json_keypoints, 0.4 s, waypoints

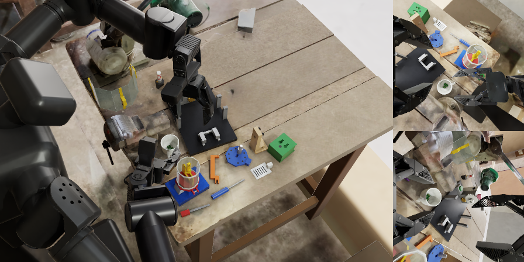R 354 -7 82, 63 60 -49, 69 -72 0, 68. L 451 -12 172, -6 -23 -97, -61 78 -15, 84. Camera 103 -640 1211, 27 47 -84, 87 -49 0
{"right": {"points": [278.4, -79.2, 140.7, 323.2, 25.0, 81.7, 384.1, -38.3, 81.7]}, "left": {"points": [457.4, 15.5, 288.4, 418.7, 28.3, 164.2, 482.5, -52.3, 179.4]}}

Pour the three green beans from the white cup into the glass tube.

{"right": {"points": [283.2, -73.4, 120.2, 326.6, 31.0, 60.5, 388.3, -32.1, 60.3]}, "left": {"points": [457.4, 15.7, 288.2, 418.5, 28.7, 163.9, 482.6, -52.4, 179.3]}}
